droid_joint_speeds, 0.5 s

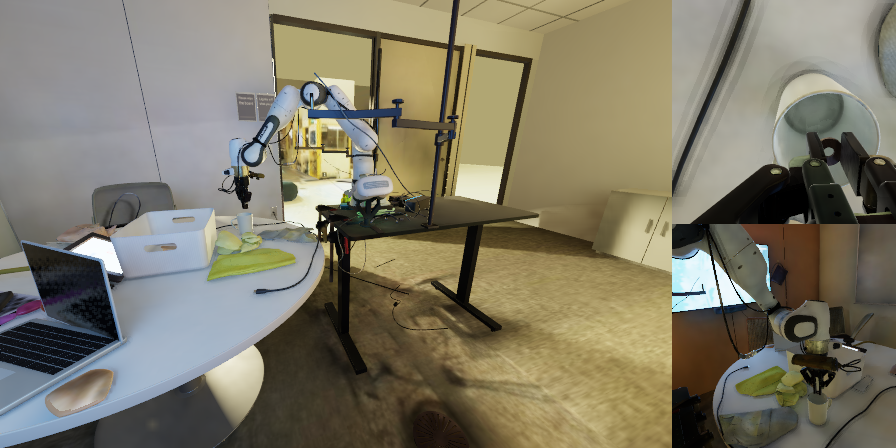R joints -12 37 -1 -107 -2 145 -42, 619 -148 150, -1 -3 -100, -50 86 -2, 17. Camera 519 1218 445, -28 -91 -30, -96 29 0

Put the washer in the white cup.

[0.01, -0.01, -0.01, -0.02, 0.02, 0.02, -0.02, 1.00]
